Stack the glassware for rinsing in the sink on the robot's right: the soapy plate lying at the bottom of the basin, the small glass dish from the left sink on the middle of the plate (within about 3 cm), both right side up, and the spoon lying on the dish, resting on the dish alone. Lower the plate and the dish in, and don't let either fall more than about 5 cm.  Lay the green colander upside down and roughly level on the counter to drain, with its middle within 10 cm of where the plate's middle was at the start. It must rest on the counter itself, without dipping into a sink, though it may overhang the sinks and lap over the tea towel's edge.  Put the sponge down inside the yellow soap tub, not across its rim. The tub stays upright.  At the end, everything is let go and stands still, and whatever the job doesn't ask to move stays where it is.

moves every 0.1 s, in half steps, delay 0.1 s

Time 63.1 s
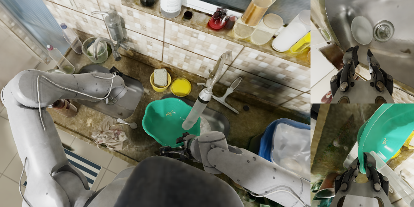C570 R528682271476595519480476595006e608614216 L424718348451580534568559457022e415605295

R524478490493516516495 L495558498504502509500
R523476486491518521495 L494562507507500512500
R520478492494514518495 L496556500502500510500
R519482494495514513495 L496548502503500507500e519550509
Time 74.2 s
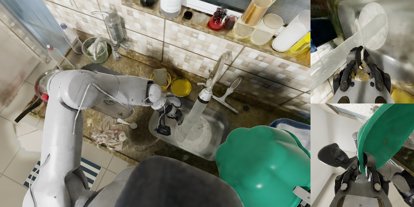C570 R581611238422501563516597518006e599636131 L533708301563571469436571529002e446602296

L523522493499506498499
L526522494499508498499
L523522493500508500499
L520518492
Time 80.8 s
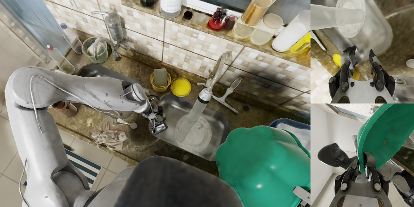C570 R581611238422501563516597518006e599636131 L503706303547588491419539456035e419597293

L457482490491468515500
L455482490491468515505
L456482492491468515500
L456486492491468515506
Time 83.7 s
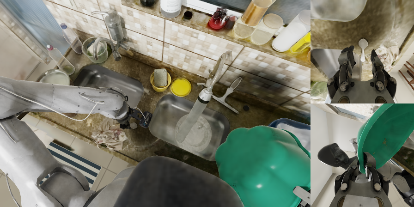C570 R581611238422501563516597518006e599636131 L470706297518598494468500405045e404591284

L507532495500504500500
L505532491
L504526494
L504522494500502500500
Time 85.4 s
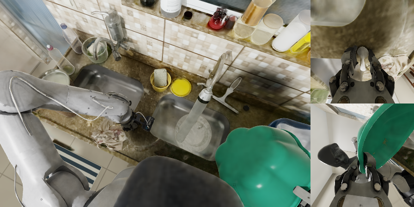C570 R581611238422501563516597518006e599636131 L472717296518598495466501406030e409596289

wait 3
L504490498
L506480498
L530470500502496499490
L555466501501490497490
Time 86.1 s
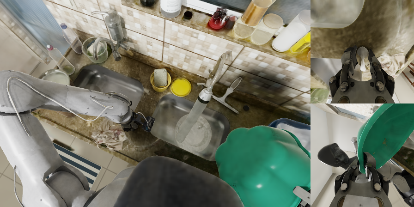C570 R581611238422501563516597518006e599636131 L473715295518598494466500406030e410595289

L553470502501492497490
L544470523502484495490
L545466540501474491490e496504502
L535472538501480493490e492506501
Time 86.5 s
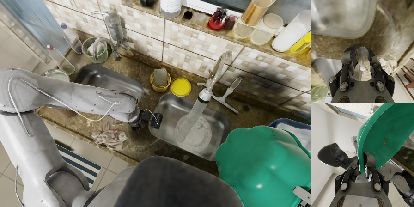C570 R581611238422501563516597518006e599636131 L483709297521598496476501403030e414593290

L544488519501482493490
L562498505500478494490
L568500498500480494490
L567502494500482494490
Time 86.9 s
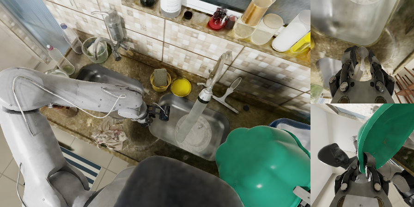C570 R581611238422501563516597518006e599636131 L496706300527596501494502400030e419595292

L569506489500484494490
L573508488500484494490e543528519
L542506491499492498490e521524513
L541506490499492498490
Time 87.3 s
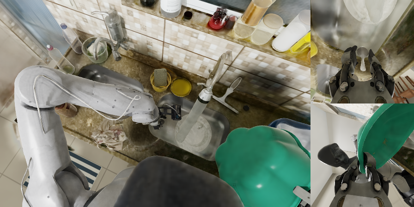C570 R581611238422501563516597518006e599636131 L508707298530595503504502400030e427598295

L560508493500484496490
L572508486500484494490
L542506491498492496490
L543510493498492496490
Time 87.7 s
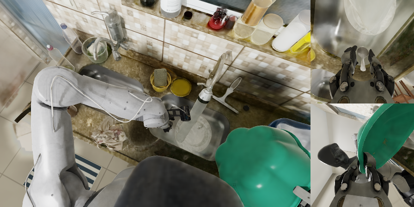C570 R581611238422501563516597518006e599636131 L519708296533594506513502401030e435602297

L559516495500486496490
L569518489500486496490e548544511
L568522492500490496490e549548508
L568528492498494496490
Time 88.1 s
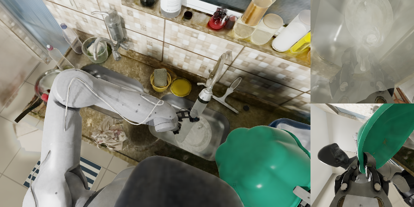C570 R581611238422501563516597518006e599636131 L531711295535593510522502402030e443607298

L554524495
L553526498500496500490
L558532500
L550530497500496500490
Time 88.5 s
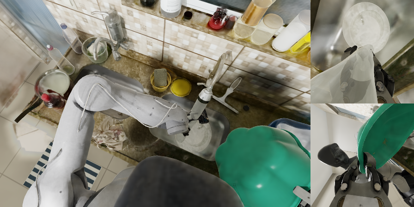C570 R581611238422501563516597518006e599636131 L543717294536593510524502403030e454614298

L549530499499496498490e540546492
L552530500499496498490e539548489
L547530498
L528518499
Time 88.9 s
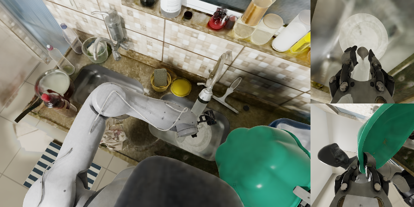C570 R581611238422501563516597518006e599636131 L553723294536593511526501404030e462622296

L520514502500496500490
L523514504
L523514499
L520512501
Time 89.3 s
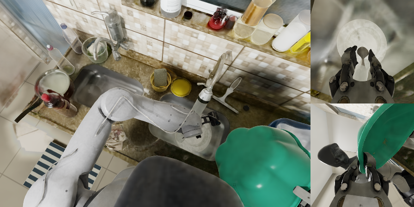C570 R581611238422501563516597518006e599636131 L559726294537592511528501404030e467626294

L513510501
L512508502500498500490
L512508502
L512508502
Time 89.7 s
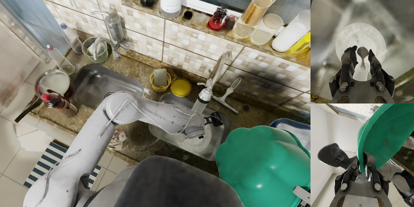C570 R581611238422501563516597518006e599636131 L562728294537592512528501404030e471629292

L512508502
L507504501
hold
hold
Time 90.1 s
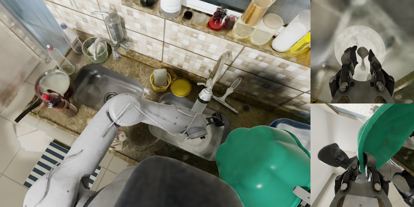C570 R581611238422501563516597518006e599636131 L564729293537592511528501404030e473630290

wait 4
L507522501497498510490
L514540503494498518490
L515536500497498514490
L512528504497498510490
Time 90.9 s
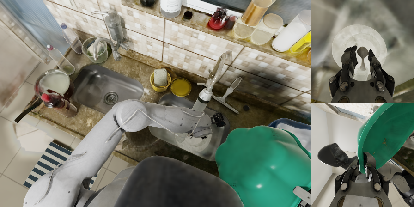C570 R581611238422501563516597518006e599636131 L566733294529595510529501404030e478633287

L510526503497500510490
L508526503499500509490
L507522501499500507490e516534476
L503516501e509532481
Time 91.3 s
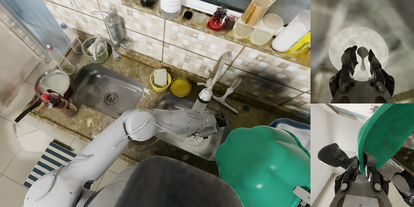C570 R581611238422501563516597518006e599636131 L567738294523597508529501404030e484638281

L504514498
L501514497
L500514500
L500514500
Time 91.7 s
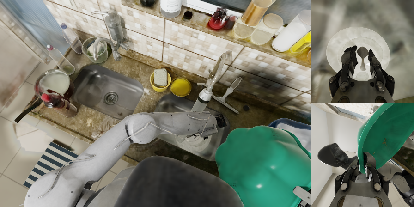C570 R581611238422501563516597518006e599636131 L568741294522597508529501404030e485643279

L500510500501500502519
L500504500501500502519
L501500502500500500516
hold
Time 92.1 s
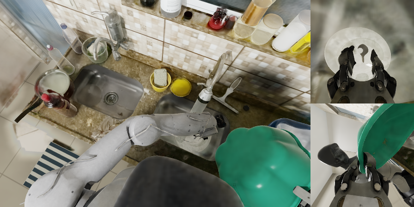C570 R581611238422501563516597518006e599636131 L568743294521597508529501404046e485644278

hold
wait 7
L490472502503498490500
L481444501505496481500
L480438504506496482500
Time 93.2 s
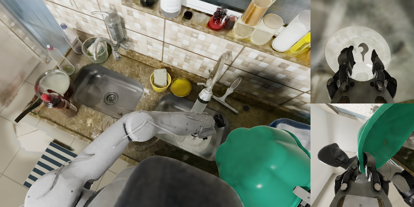C570 R581611238422501563516597518006e599636131 L567740294526596510531501405047e481641282

L466448501503498490500
L451452501501498493500e432470545
L445450508502496495500e426472541
L470468501
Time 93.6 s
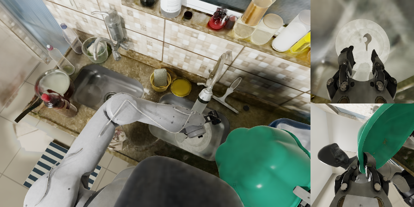C570 R581611238422501563516597518006e599636131 L558729296533594513534501406047e468633293

L467472503
L448466504500498500500
L439458510502496499500
L463472504
